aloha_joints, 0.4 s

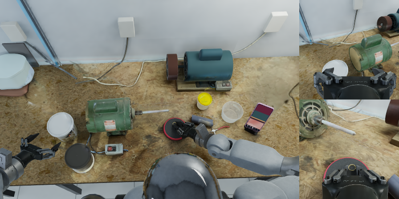R joints -28 31 -55 111 59 -10 17, 451 -79 24, 62 54 -57, 65 -76 0, 21. L joints 143 -52 -113 -122 -52 35 51, 303 456 280, 74 -30 -60, -39 -92 -1, 102. Camera -41 46 1210, 48 0 -88, -3 -100 -2
[2.491, -0.904, -1.972, -2.136, -0.900, 0.610, 0.891, 1.00, -0.483, 0.543, -0.955, 1.942, 1.026, -0.173, 0.291, 0.20]

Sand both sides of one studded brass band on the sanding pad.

[2.491, -0.904, -1.972, -2.136, -0.900, 0.610, 0.891, 1.00, -0.550, 0.509, -0.903, 1.954, 1.035, -0.146, 0.339, 0.18]
